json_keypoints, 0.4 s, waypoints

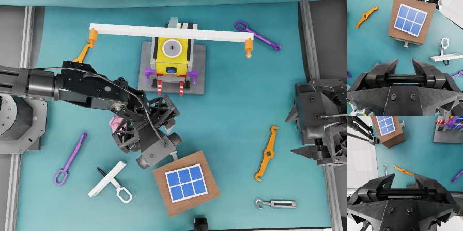R -83 -267 207, -12 39 -91, 99 0 -14, 63. L -72 34 132, -24 -30 -92, -56 82 -12, 46. Camera -150 0 778, 20 -1 -98, -2 -100 0
{"right": {"points": [-67.8, -314.0, 316.5, -123.6, -267.0, 212.6, -41.6, -267.2, 201.4]}, "left": {"points": [-42.5, 70.7, 242.1, -90.2, 61.2, 127.6, -53.2, 7.7, 135.4]}}

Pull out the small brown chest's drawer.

{"right": {"points": [-69.2, -314.3, 322.7, -126.0, -266.0, 220.0, -44.1, -265.2, 208.4]}, "left": {"points": [-44.4, 43.0, 235.2, -94.3, 46.8, 121.4, -64.9, -10.9, 125.0]}}
